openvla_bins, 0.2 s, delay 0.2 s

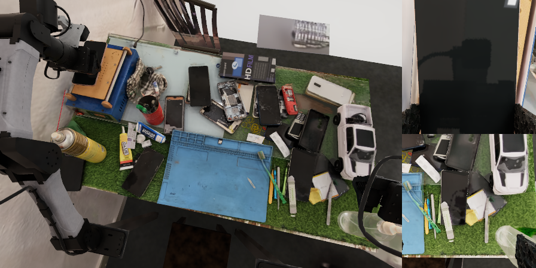R 364 108 435, 9 -17 98, 98 21 -5, 94. L -351 -207 661, 4 -3 100, 99 12 -4, 74. Camera 746, 0 -29 -96

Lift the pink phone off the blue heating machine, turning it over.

128 128 128 128 128 128 255 128 128 128 128 128 128 158
